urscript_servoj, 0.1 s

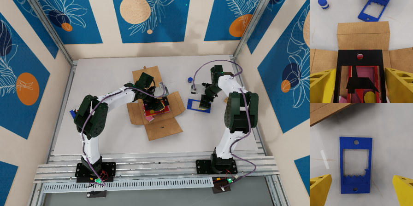R joints -2 106 76 -53 -17 -79, 367 -272 67, 13 29 -95, 97 -23 6, 92. L joints -36 112 79 -24 23 33, 350 -33 91, 17 -62 -77, -97 -25 -1, 71. Camera -170 -9 956, 50 1 -86, -2 -100 -2
servoj([-0.0364, 1.8538, 1.3309, -0.9187, -0.3034, -1.3782]) # right
rq_move(4) # right
servoj([-0.6336, 1.9494, 1.3805, -0.4157, 0.4059, 0.5678]) # left
rq_move(60) # left

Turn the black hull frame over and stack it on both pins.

servoj([-0.0533, 1.8711, 1.2899, -0.9164, -0.3452, -1.3733]) # right
rq_move(5) # right
rq_move(89) # left
